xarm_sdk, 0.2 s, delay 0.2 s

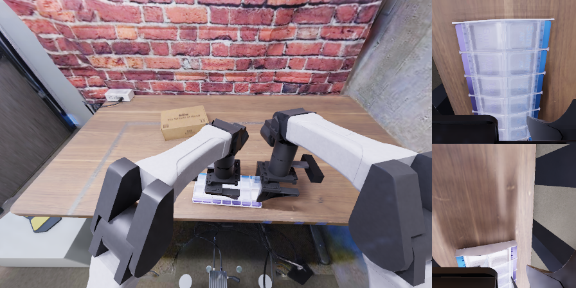R 375 -100 54, -22 4 -98, -97 9 22, 74. L 394 -34 32, 2 0 -100, 100 -8 2, 74. Camera 109 21 544, 69 2 -73, 2 -100 -2
right.set_servo_cartesian([374.6, -99.6, 53.6, 167.2, 0.9, -95.4])
right.set_gripper_position(849)
left.set_servo_cartesian([394.4, -33.9, 31.9, 179.0, 0.1, 85.3])
left.set_gripper_position(849)

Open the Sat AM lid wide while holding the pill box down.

right.set_servo_cartesian([358.8, -97.8, 68.2, 165.6, 1.3, -95.1])
right.set_gripper_position(850)
left.set_servo_cartesian([382.6, -22.0, 7.1, 182.9, -3.4, 84.9])
